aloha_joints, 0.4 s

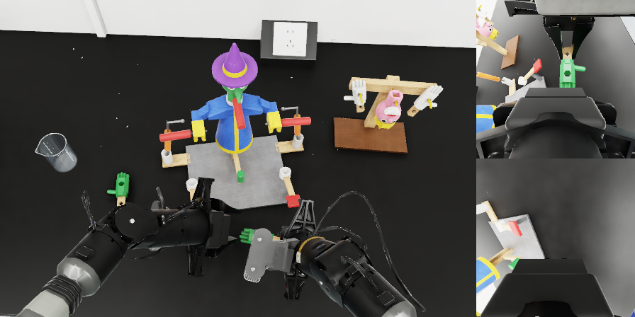R joints 31 98 -67 -3 37 -51, 359 -102 107, 48 17 -86, -87 17 -45, 16. L joints -24 111 -77 -57 41 -57, 386 -7 130, 25 -71 -66, -87 13 -48, 45. Camera 135 -4 824, 49 -2 -87, -3 -100 1
[-0.417, 1.935, -1.352, -1.003, 0.710, -0.990, 0.53, 0.535, 1.704, -1.163, -0.052, 0.649, -0.895, 0.18]

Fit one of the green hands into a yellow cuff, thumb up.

[-0.417, 1.942, -1.343, -1.023, 0.786, -0.991, 0.52, 0.535, 1.704, -1.163, -0.052, 0.649, -0.895, 0.00]
